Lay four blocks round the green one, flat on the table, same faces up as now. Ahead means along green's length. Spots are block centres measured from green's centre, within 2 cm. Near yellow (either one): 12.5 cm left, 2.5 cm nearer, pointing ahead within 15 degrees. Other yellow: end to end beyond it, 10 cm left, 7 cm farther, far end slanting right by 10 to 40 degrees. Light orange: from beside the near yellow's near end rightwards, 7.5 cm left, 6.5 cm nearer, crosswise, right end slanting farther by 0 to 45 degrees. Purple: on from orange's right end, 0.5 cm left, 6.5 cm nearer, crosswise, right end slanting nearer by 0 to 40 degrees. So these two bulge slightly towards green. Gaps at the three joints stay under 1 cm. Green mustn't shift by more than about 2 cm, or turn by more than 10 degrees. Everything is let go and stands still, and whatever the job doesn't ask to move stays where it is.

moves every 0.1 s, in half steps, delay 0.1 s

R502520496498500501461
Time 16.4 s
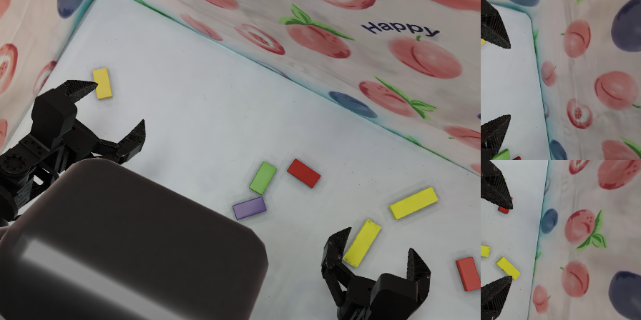C580 R553736264526558577595500468095e505664141 L453738318549559565579502439095e380666207

R506542494498502501461
R508562493497502502465e543516503
R506570494495502503479e557520502
R505554497497498502494
R503554498495502503500
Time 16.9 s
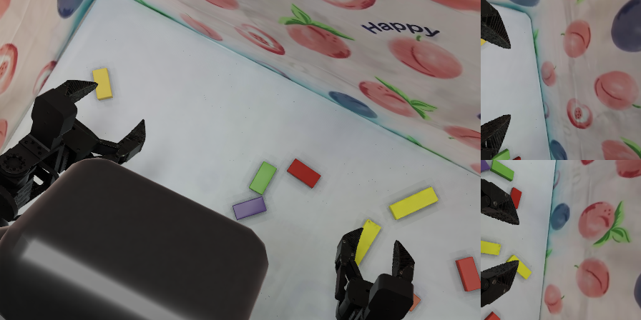C580 R555749262527560575594501466057e511667142 L453738318549559565579502439095e380666207

R507564496491504505500e532524516
R504546500496504505500e537516509
R507540500493502504500
R503550498489506509500
R506550499485508511500
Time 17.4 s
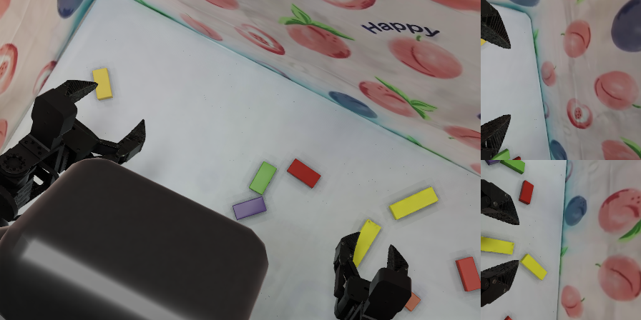C580 R556762260526567570593503463056e517672145 L453738318549559565579502439095e380666207

R505544501485510511500e524528526
R506536506486510512500e528526525
R505534504486506512500
R508526507487508510500
R510524506485510511500
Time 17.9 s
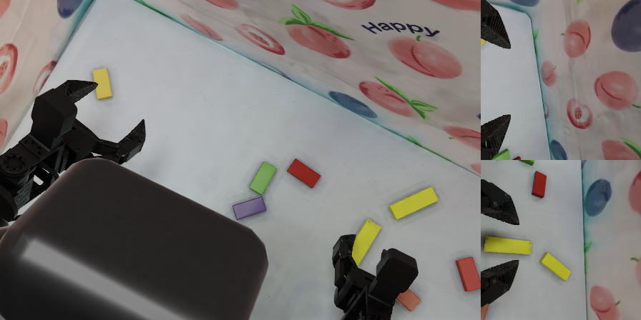C580 R556773259522579557589507455056e521678151 L453738318549559565579502439095e380666207

R507520508488508511500e521524529
R509516508492508509500e527518524
R509510504494502506500
R505508504496502505500
R505510501494504506500
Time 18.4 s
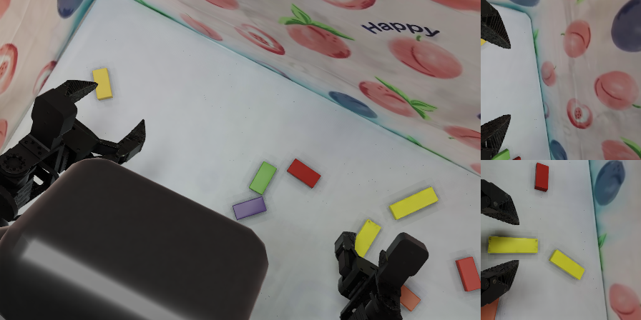C580 R556778259518586548585511449056e525683157 L453738318549559565579502439095e380666207

R505508501496504505500
R507506505499502503500e517504509
R504510502497502502500e521504509
R504512500497502502500
R502508503
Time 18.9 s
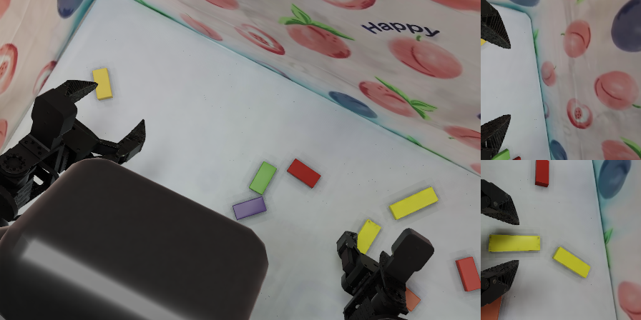C580 R557781259516588545584512447056e527684160 L453738318549559565579502439095e380666207

R501506502
hold
hold
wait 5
R496516500
R494534501
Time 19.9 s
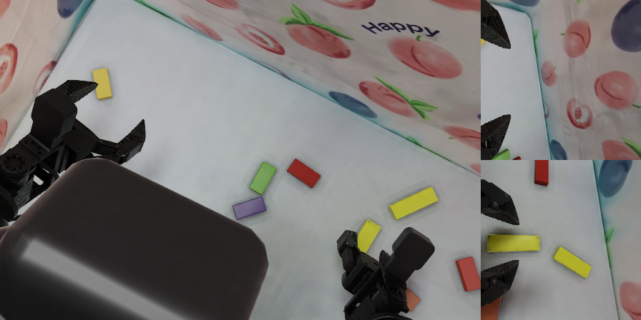C580 R557782259516588545583512446056e527685161 L453738318549559565579502439095e380666207

R491540501
R496534500
R498524501
R498518501e515502505
R498508501498500501463e518500503
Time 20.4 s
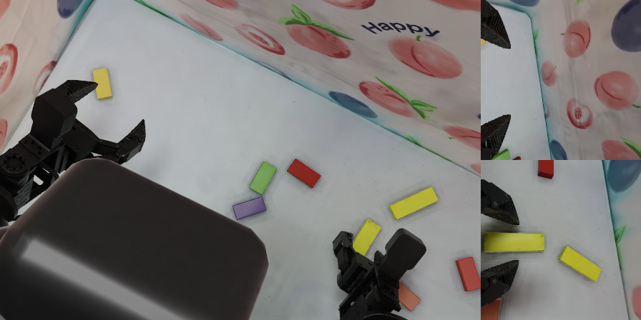C580 R556790259516588545583512446056e527686163 L453738318549559565579502439095e380666207

R502504496497500499463
R504500500499500498471
R502500499500500500488
R502494499500500500490
R501490497500500500490
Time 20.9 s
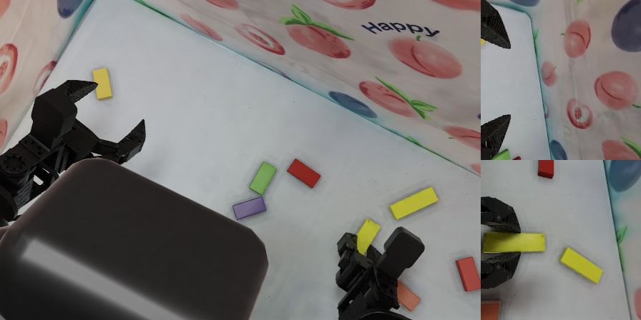C580 R556791259515588544583512446031e529686163 L453738318549559565579502439095e380666207

R502480499500500500490
R502474496e514490488
R503468498e513488486
R504468495
R502480496
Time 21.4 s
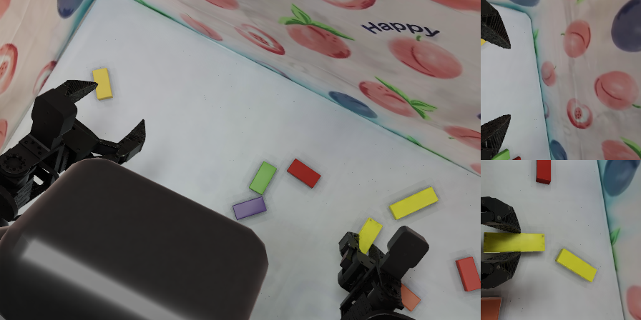C580 R556785260515588544583513446031e531685161 L453738318549559565579502439095e380666207

R503492498
hold
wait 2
R483492507
R464484518
R440482532 Le466494524
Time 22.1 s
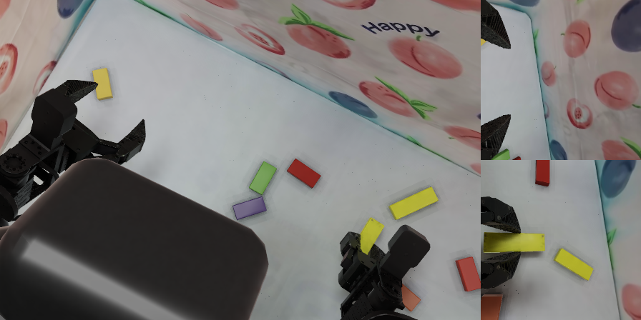C580 R555783260516589543583511446031e530684161 L453738318549559565579502439095e380666208

R431482537502498503490 Le456490532
R441484534 L502502496
R444486535504498502490
R437490539e493510516 Le466492529
R429488541503498505490e495512519 Le458490536
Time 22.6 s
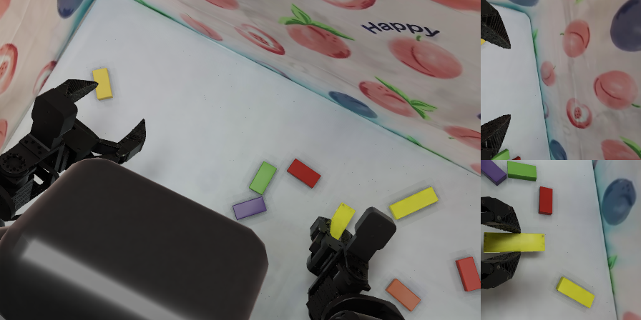C580 R540779267514588544584513447031e524687163 L453738318549559565579501439095e376665211

R454492529
R458496527502498503490
R444496535504498502490
R428494539505498504490e493512525 Le473492525
R451496528e510508517 Le474492527
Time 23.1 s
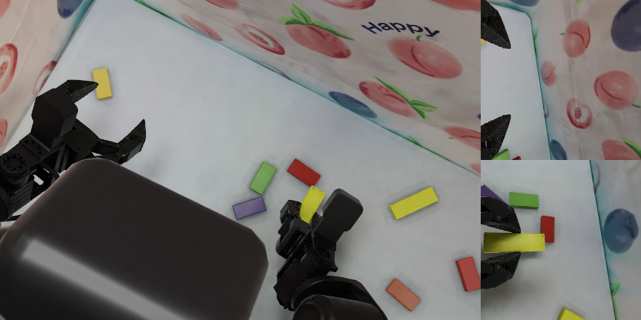C580 R527778275511588546584517448031e522689168 L453738318549559565579501439095e372664215

R455498526502496503490
R449500532502496503490
R431498540503496505490
R451498528e506510522
R454498529503498505490e513510523
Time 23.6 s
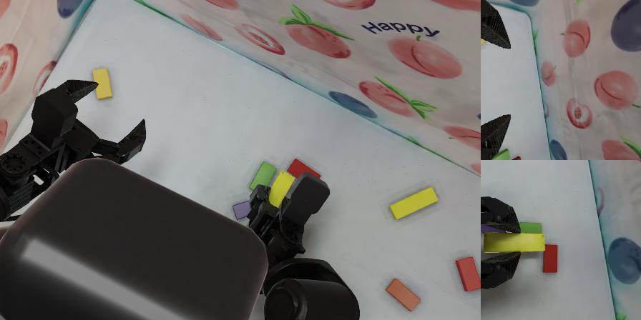C580 R513777282507587548585521451030e520692173 L453738318549559565579502439095e369664217

R449504532502494503490
R434502538503494505490 Le488496511
R431500540506496506490 Le488496511
R431502540506496506490e501512538
R445504529503496505490e516510532
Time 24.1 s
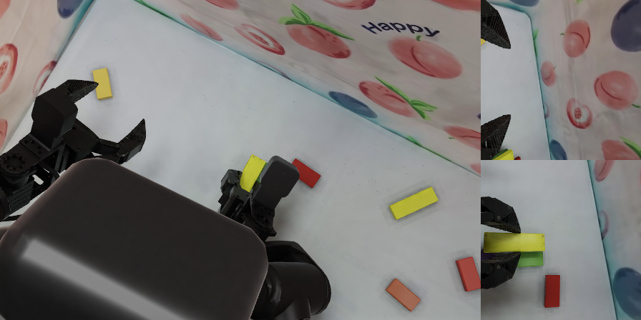C580 R499778289502586551585525454030e519694179 L453738318549559565579502439095e368663219

R459506526502494503490 L486516512498498501460
R464508525503496505490 L474534524498496501460
R461504525503496505490 L463544535499492503463
R468502521e515506526 L460548539498490504477
R475502517502498503490e524506526 L463546540497490502493
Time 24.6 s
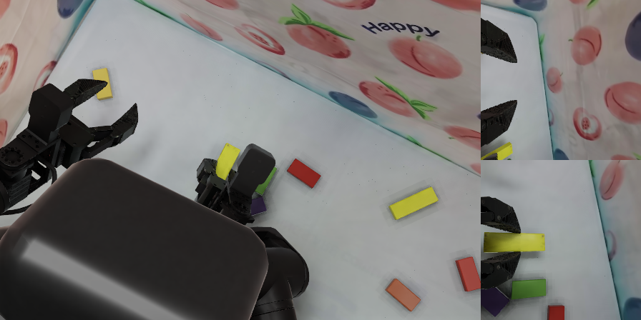C580 R488780295496585552585530457030e519696185 L448745321546561565581501441058e369666220

R482506513 L463546540495488503500
R485506513503498501490 L463550540496484505500
R480504514 L466544538496484505500
R479504512502498503490e517504522 L467548535491478505500e517532525
R480504514e523504524 L464552537490472506500e523538528
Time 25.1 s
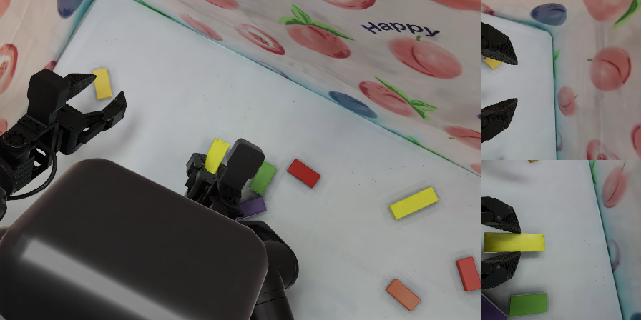C580 R483781297494585553585532458030e521697190 L439758329535566566588501452054e374674224

R493504508 L482532524493484504500
R493504508 L487528521490480503500
R486508508501498502490 L479538524486470504500
R483508510e512502521 L481536527483464503500
R485508511e516502523 L483532526483464503500e539540535
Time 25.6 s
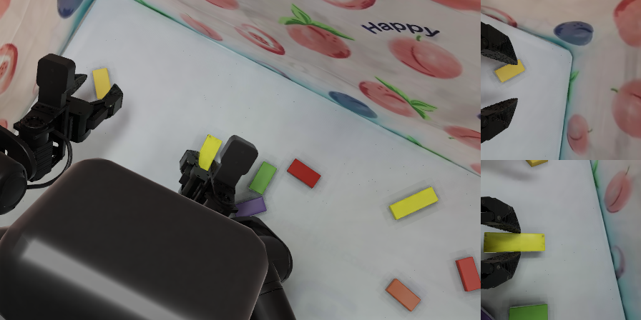C580 R480783299492584553585534459030e523697193 L432769334517575564596501473054e382682228

R493512508 L489524525485464502500e533534541
R497516506 L487526521483466503500
R494516506 L494522517486468499500
R494514506e512500516 L492516518487470498500e531524533
R495508503e518500515 L495510512492482498500e498510533
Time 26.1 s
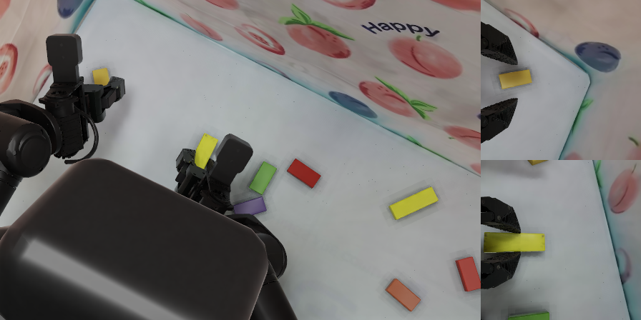C580 R478786300492584553585534459030e524698197 L429777337498585553600500504054e393691234

R501510502 L492506514496488500500
R504512502 L492510507491486501500
R501510502 L497508506493486500500
R498506504 L495506512497488499500e485500530
R498506504e512500514 L495510507495488499500e475498533
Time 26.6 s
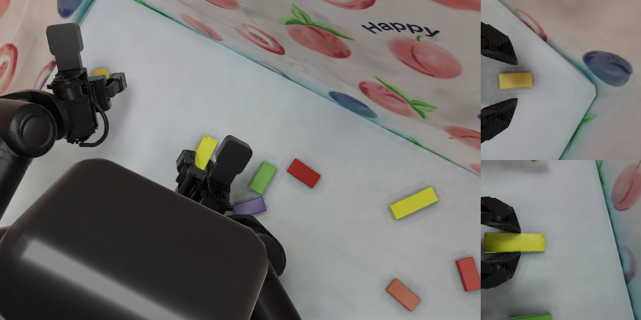C580 R478789300492584553585533459030e526698199 L429780338492588547599500517054e396694239

R498506504e517500513 L490512506497494502500
R504504502 L497508506498496501500
R504502502 L496504505e486498515
Le485496513
L495498503
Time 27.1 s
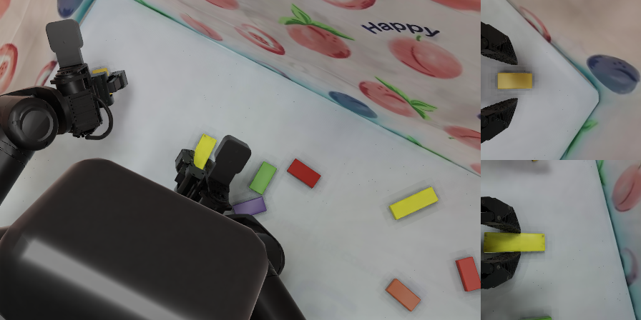C580 R478790301492584554585534460030e527698201 L428782339490589544598500522054e393693244

hold
L497498502
hold
hold
hold
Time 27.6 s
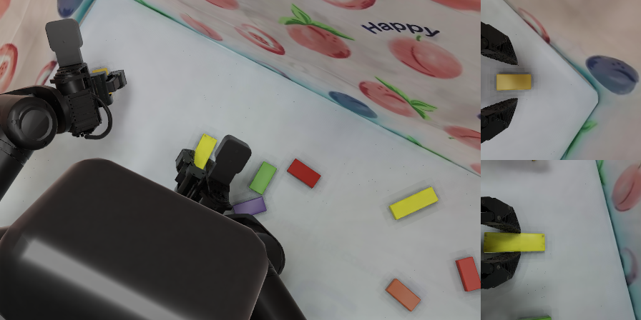C580 R478790301492584554585534460030e527698201 L428782339490589544598500521054e393693244

hold
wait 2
R500500500501500502514 L502516499
R500500500501500502512 L503532498
R501500497500500500509 L504538495
L505534497e490498519
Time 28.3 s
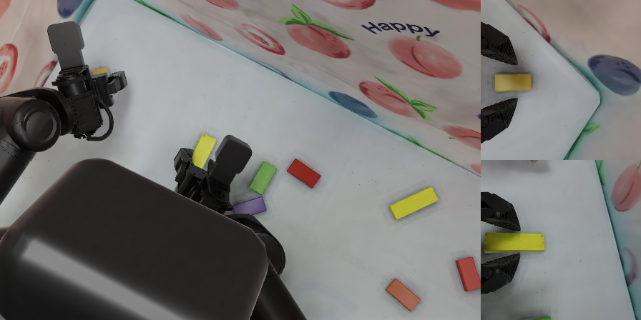C580 R478790301492584554585534460039e528698201 L428785339490589545598501522054e393693245

R501482497e520498502 L503524498e484496521
R502462499e530496499 L497518499
R530456499 L499510498500500500463
R554460494 L500504500500498500463
R558474492 L500502500500498500471e488496511
